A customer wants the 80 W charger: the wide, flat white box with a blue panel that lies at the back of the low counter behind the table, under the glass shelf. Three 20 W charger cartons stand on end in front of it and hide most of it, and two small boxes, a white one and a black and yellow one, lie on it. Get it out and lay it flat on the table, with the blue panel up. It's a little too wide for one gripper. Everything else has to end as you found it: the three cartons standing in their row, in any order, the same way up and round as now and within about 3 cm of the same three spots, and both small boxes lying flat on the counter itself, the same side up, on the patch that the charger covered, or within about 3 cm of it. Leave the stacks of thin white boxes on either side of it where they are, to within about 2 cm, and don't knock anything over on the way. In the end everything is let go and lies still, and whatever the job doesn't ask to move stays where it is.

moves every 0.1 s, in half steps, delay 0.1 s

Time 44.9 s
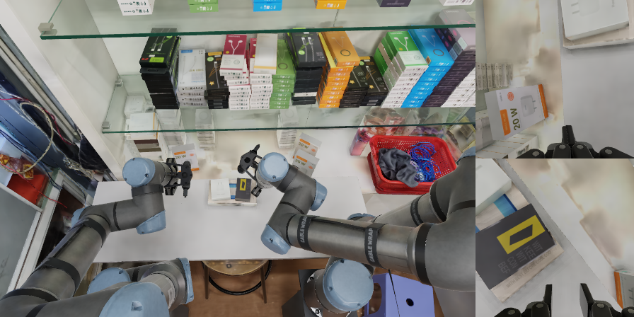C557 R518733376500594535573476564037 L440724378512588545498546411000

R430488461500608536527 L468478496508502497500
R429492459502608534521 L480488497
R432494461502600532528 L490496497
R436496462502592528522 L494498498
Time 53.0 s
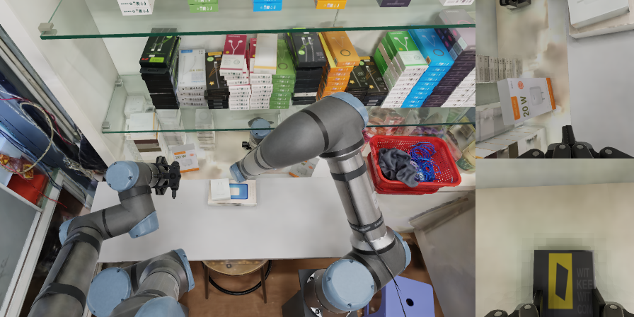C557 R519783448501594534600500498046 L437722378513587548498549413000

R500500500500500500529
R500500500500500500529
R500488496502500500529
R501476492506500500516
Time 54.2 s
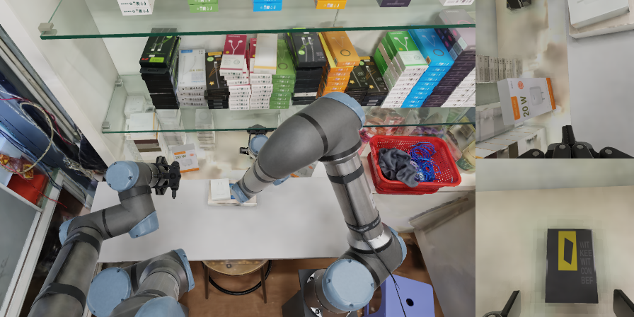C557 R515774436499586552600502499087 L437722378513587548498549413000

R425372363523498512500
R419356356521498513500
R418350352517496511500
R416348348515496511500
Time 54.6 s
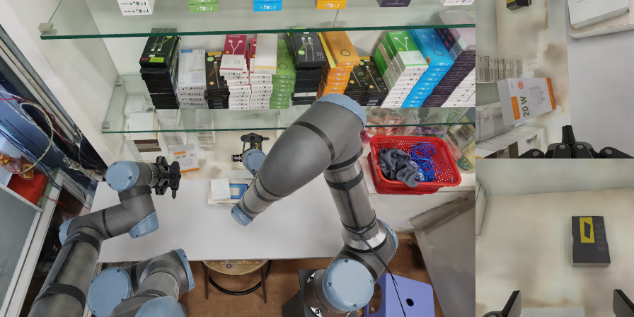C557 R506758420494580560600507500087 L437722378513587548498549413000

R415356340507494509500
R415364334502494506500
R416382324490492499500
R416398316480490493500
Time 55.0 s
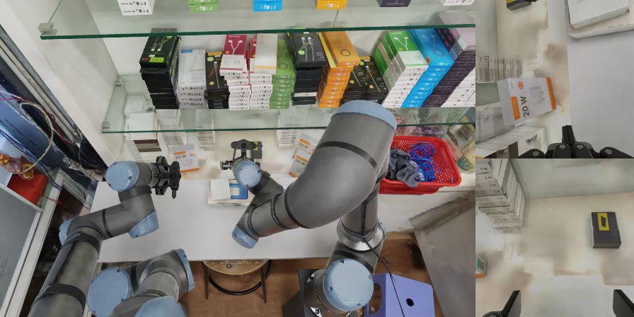C557 R494740398490579560599510503087 L437722378513587548498549413000

R424426322469490488500
R433448329461488481500
R444466354461490481500
R456478377463490483500
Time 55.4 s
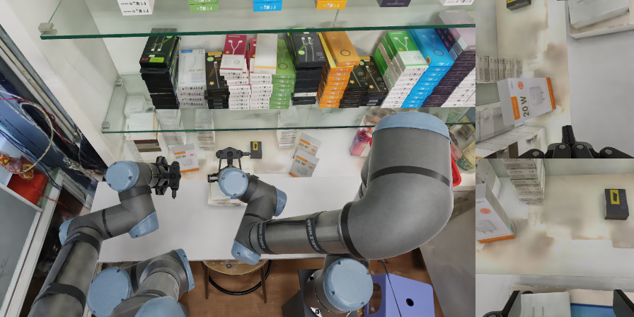C557 R486733380492586550600505507087 L437722378513587548498549413000

R468484408471492486500
R476490432479494491500
R485492457486496493500
R492496475492498497500
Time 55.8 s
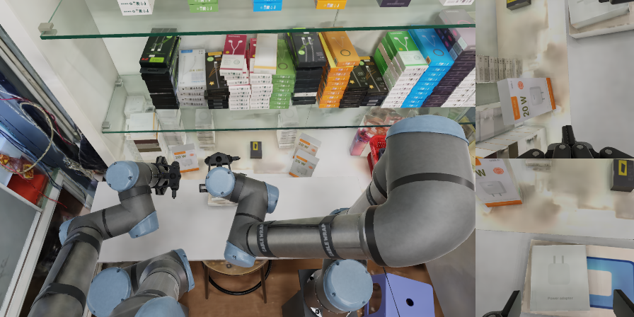C557 R482732370496592539600500509087 L437722378513587548498549413000

R495496488
R496498494
R498498496
hold
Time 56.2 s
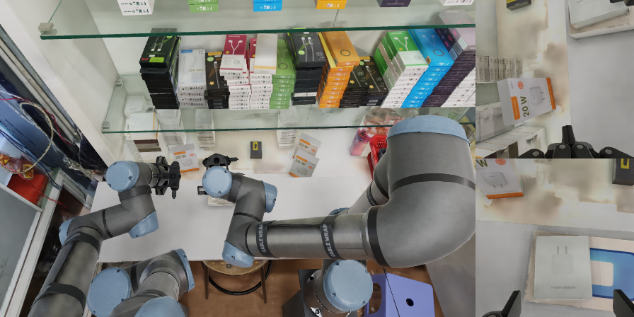C557 R481731368496593538600500510087 L437722378513587548498549413000

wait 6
R499510510
R497518520
R496542536
R493562548
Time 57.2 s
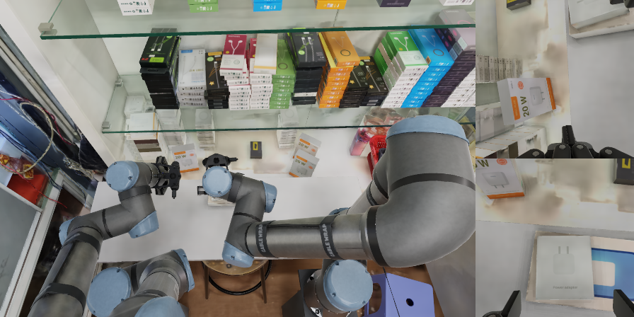C557 R481733369496593538600500510087 L437722378513587548498549413000

R493568548
R493570542
R496558532
R497544522
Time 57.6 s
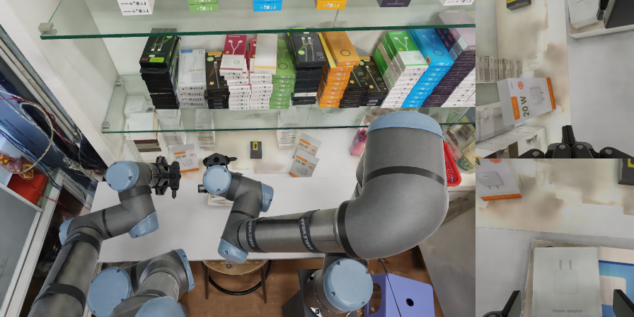C557 R480740374496593538600500510087 L437722378513587548498549413000

R499528514500502500460
R499516508500502498460
R502508506500502498460
R500502504
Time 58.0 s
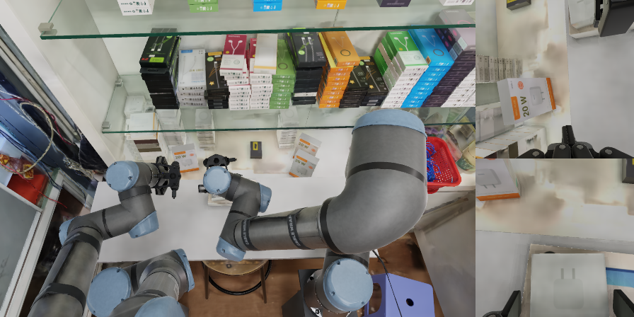C557 R480744376497593538600500509075 L437722378513587548498549413000

R500498504500500500460
R500496502500500500460
R500484502500500500460
R500470500500500500460
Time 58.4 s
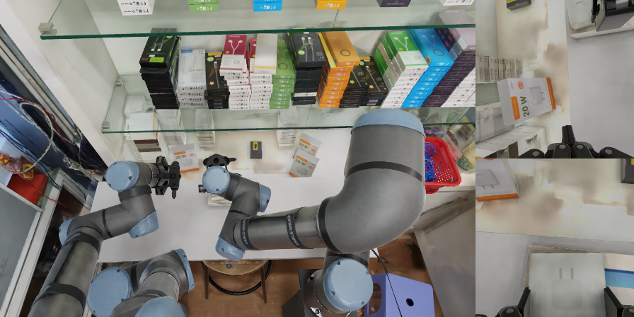C557 R480744376497593538600500509068 L437722378513587548498549413000

R500462500
R500458500
R500466500
R500476500
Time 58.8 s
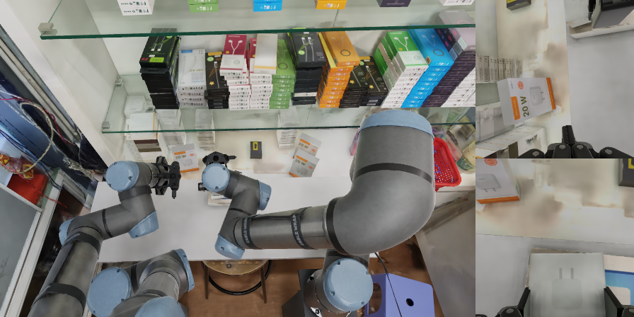C557 R480739376497593538600499509068 L437722378513587548498549413000

R500486500
R500492500
R500496500
hold
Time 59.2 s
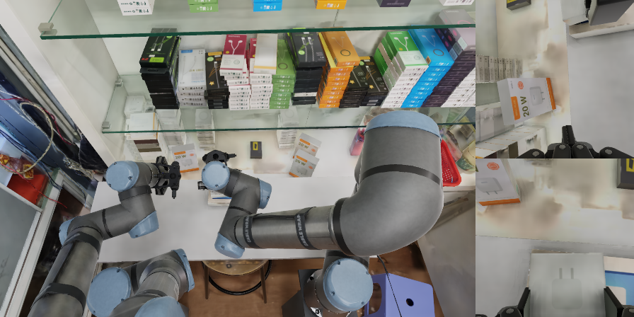C557 R480738376497593538600500509068 L437722378513587548498549413000

hold
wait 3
R501498508504500500490
R503494516510502501490
R509486541524504502490
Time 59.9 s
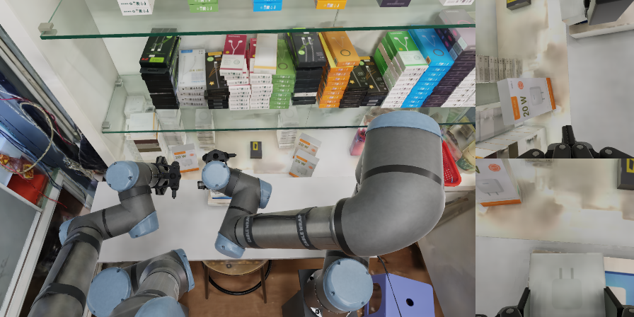C557 R480737377497592538600500509068 L437722378513587548498549413000

R514478563536504502490
R518474587548506505490
R521472604556508506490
R524486618556508506490
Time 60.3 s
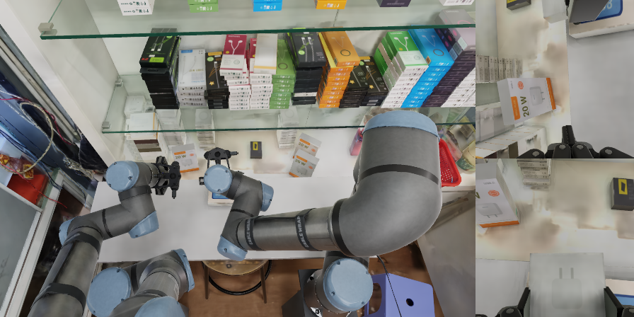C557 R482735385496585553600500507068 L437722378513587548498549413000

R525500628552508503490
R529532636540508503490
R531560642530508502490
R531596642514508501490
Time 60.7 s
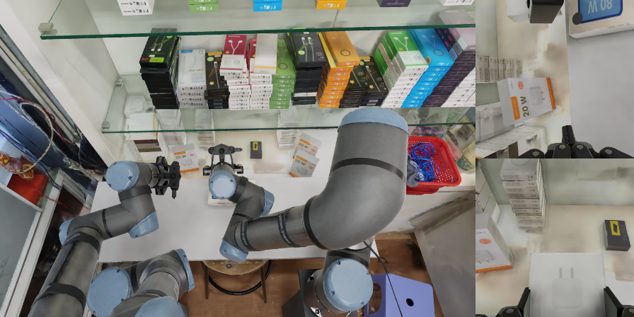C557 R485737403497572569600501503068 L437722378513587548498549413000

R527622642500506500490
R525646640486506497490
R523662638476504496490
R523666640468504498490
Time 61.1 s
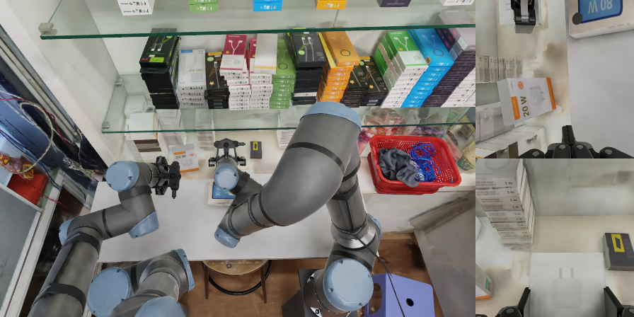C557 R487750418499573568600501501068 L437722378513587548498549413000

R523666640462504497490
R523646636456504499490
R521628632452504499490
R520602618454504501490
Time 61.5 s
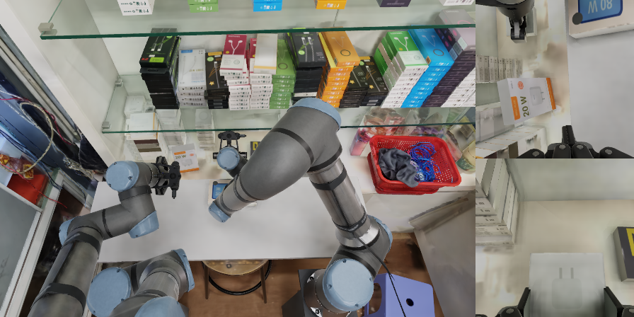C557 R490769434501583556600500499068 L437722378513587548498549413000

R517580603456504501490
R513564579466502502490
R510554557476502500490
R506542536484500501490
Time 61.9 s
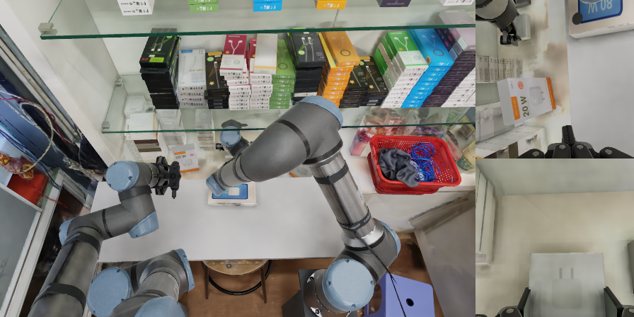C557 R491778446501591541600500498068 L437722378513587548498549413000

R503534522492500499490
R501524512
R502516506
R500510502
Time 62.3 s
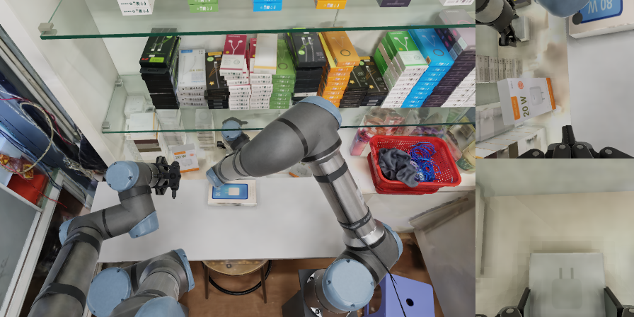C557 R492782449501592538600500498068 L437722378513587548498549413000

R500508500
R500504500
hold
hold
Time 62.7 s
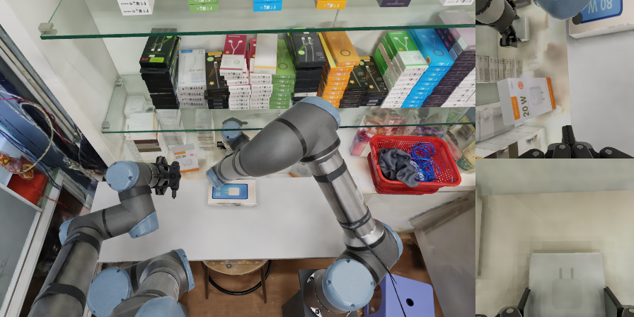C557 R492783449501593538600500498068 L437722378513587548498549413000

hold
hold
R500500498500500500519
R500502498500500500519
R500500498500500500519
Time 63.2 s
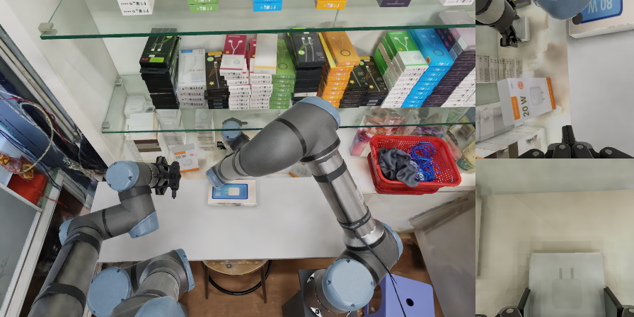C557 R492783449501593538600500498068 L437722378513587548498549413000

R500500498500500500519
R500488496502500500519
R501478492504500500507
R501462480508496501500
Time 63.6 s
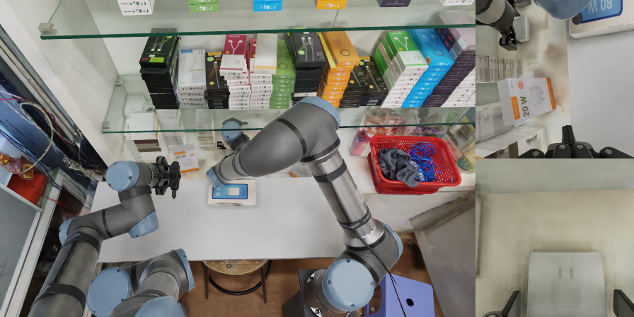C557 R492783449501593538600500498087 L437722378513587548498549413000

R502450468512494499500
R506458438514480497491
R512468413514466497491
R511486393510452497479
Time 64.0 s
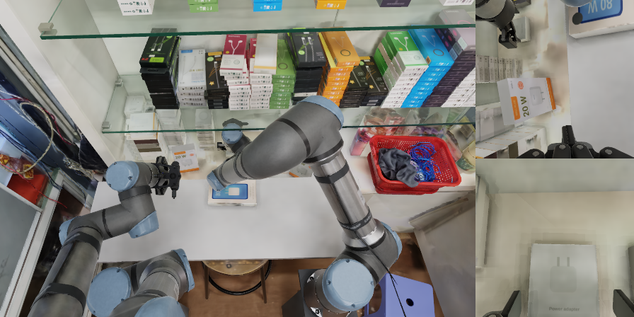C557 R493778444500591542600499503087 L437722378513587548498549413000

R510498382506442498479
R497504390502430506482
R485504399497422514488
R470498416490414523493
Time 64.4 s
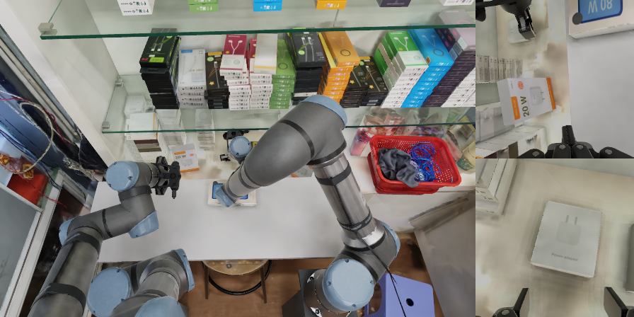C557 R493778430488590542596499528066 L437722378513587548498549413000

R459492429486406531500
R445484446481402537500
R439478458479400543500
R432468469481402545500
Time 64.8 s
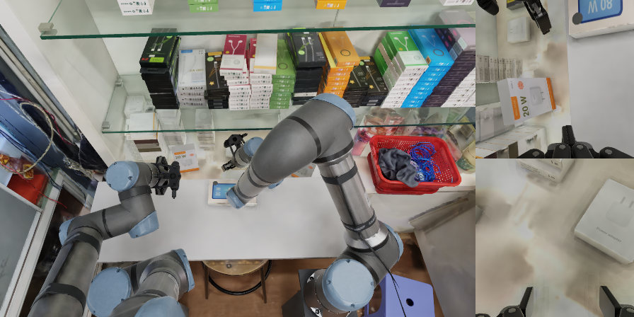C557 R488777422463589526577514562066 L437722378513587548498549413000

R427460477485404547500
R421442489495408552500
R414426496502410554500
R407402506514418559500
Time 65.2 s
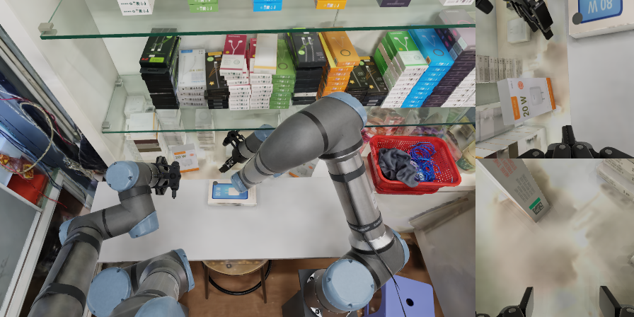C557 R479772419441581501542530585066 L437722378513587548498549413000

R401386513526424564500
R398370521536436567500
R398360527544444567500
R406362530544454563500
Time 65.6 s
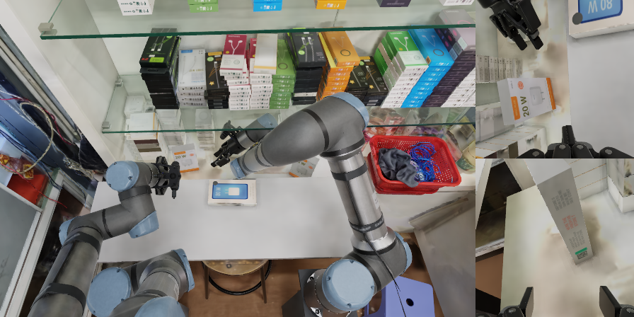C557 R465756421421560487503525597066 L437722378513587548498549413000

R416370530544462559500
R430390525537470549500
R443408520531476540500
R459432515524484530500
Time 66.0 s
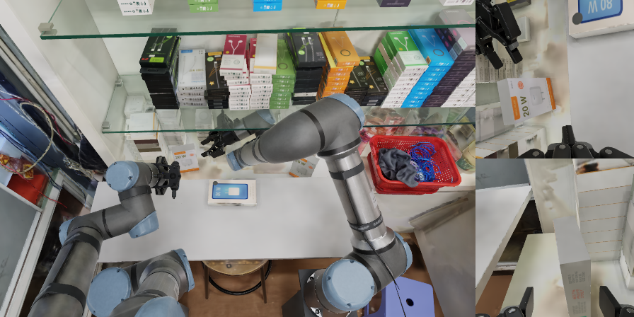C557 R456744424413546484487509599066 L437722378513587548498549413000

R471452512517488521500
R482470507511494515500
R488484505507496509500
R494492502504498504500
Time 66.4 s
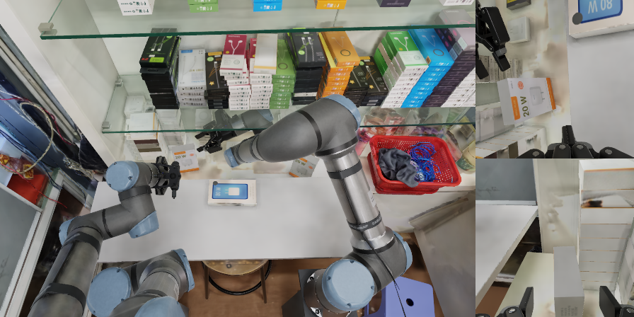C557 R453738425410539483482501598066 L437722378513587548498549413000

R496496502
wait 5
R494508500500500496500
R488516499500500494500
R470536498503500486500
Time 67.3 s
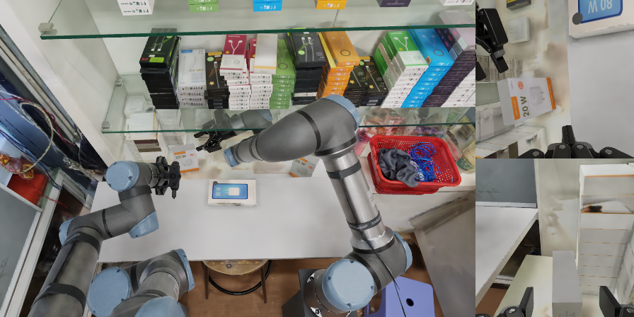C557 R452738426410540483482500598066 L437722378513587548498549413000

R454554497503500480500
R448562495505500480500
R446566492503500482500
R456554493503500486500
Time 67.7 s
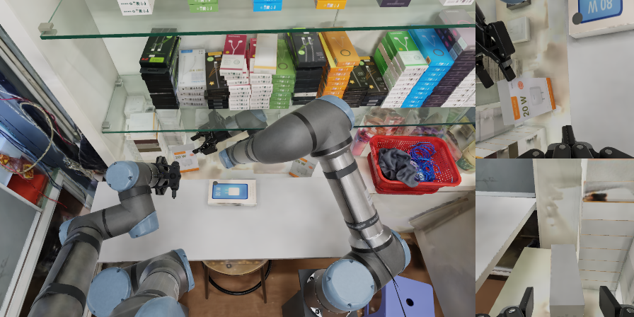C557 R447744425413546483481500598066 L437722378513587548498549413000

R466544494503500490500
R478528497500502494460
R488516499500502496460
R494506500500502498460
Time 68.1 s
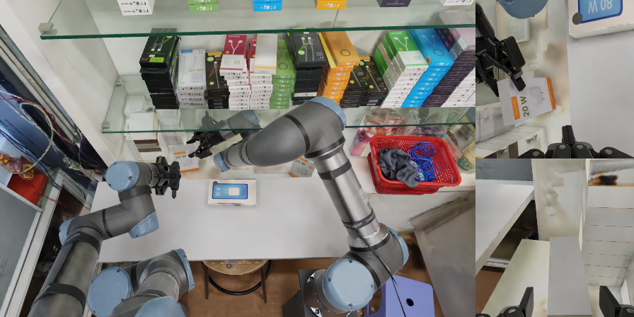C557 R443749424415550484482500598062 L437722378513587548498549413000

hold
R500498500500500500460
R500496500500500500460
R500486500500500500467
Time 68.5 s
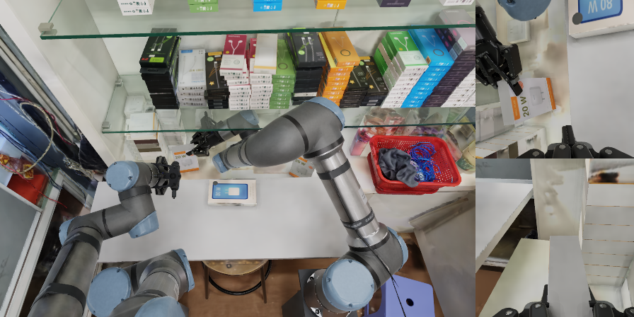C557 R443749424415550484482500598032 L437722378513587548498549413000

R500476500500500500468
R500468500500500500468
R500464500
R502472500
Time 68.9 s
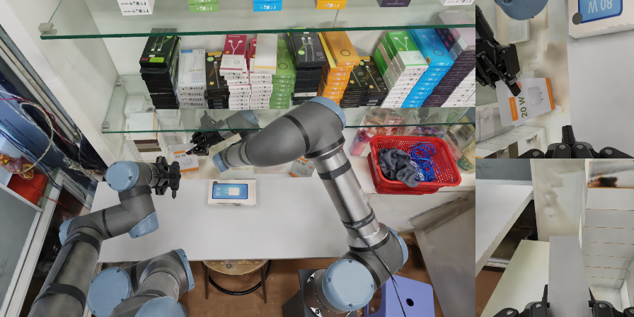C557 R443747424415550484482500598032 L437722378513587548498549413000

R502480500
R502486500
R502492500
R502494500
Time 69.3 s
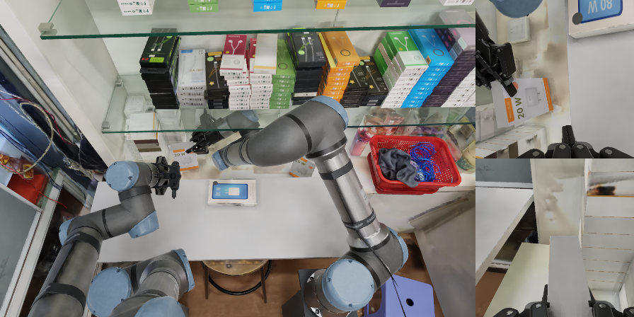C557 R443745424415550484482500598032 L437722378513587548498549413000

R502496500
hold
hold
hold
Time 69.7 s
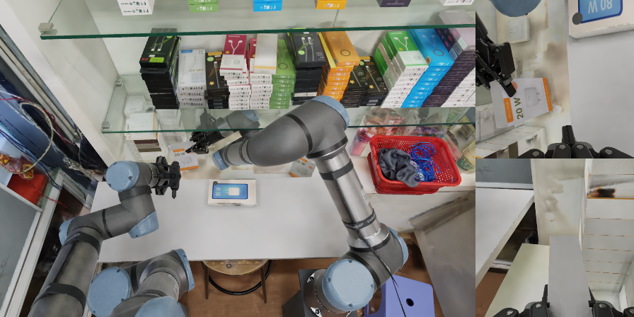C557 R443744424415550484482500598032 L437722378513587548498549413000

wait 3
R510500501
R520502499500504500490
R550502499500506500490
R576500497500510500490
R616500498500516500490
R649500496500518500490
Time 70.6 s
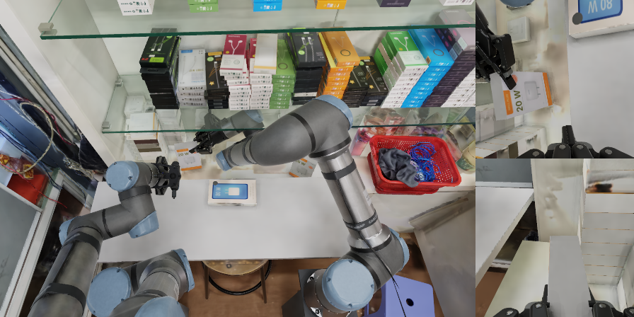C557 R450745424414550486485500599032 L437722378513587548498549413000

R665500495500520500490
R669500495500520500490
R649504494500518500490
R629510495500516500490
